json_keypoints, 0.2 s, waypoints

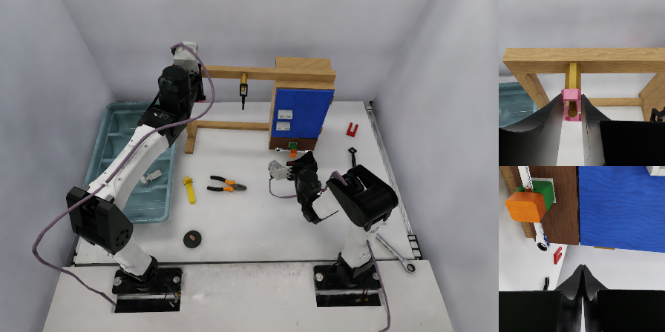R 398 -222 113, 99 0 -14, 14 -1 99, 0. L 484 148 372, 98 -7 -16, -7 -100 0, 20. Camera -167 10 942, 53 -2 -85, -2 -100 1
{"right": {"points": [279.7, -221.4, 130.1, 397.0, -221.6, 103.1, 399.9, -221.8, 122.9]}, "left": {"points": [366.0, 155.9, 391.7, 482.7, 127.9, 372.0, 485.4, 168.0, 372.0]}}

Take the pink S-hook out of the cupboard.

{"right": {"points": [279.7, -221.4, 130.3, 397.1, -221.6, 103.1, 399.9, -221.7, 122.9]}, "left": {"points": [364.9, 155.5, 396.2, 482.0, 137.9, 374.5, 483.3, 158.1, 374.5]}}
